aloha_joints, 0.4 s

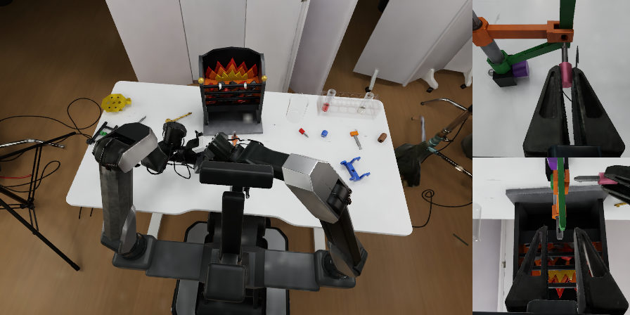R joints 62 120 -95 39 -30 -129, 275 15 155, 64 10 -76, -9 99 5, 22. L joints -21 118 -31 -48 -55 35, 291 77 92, 13 -92 -37, -99 -12 -5, 10. Camera -163 -15 902, 50 3 -87, 8 -100 1
[-0.364, 2.060, -0.538, -0.845, -0.958, 0.611, 0.11, 1.089, 2.100, -1.654, 0.686, -0.515, -2.248, 0.23]

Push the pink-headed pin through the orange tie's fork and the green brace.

[-0.364, 2.060, -0.538, -0.847, -0.958, 0.611, 0.00, 1.109, 2.117, -1.649, 0.677, -0.562, -2.283, 0.23]
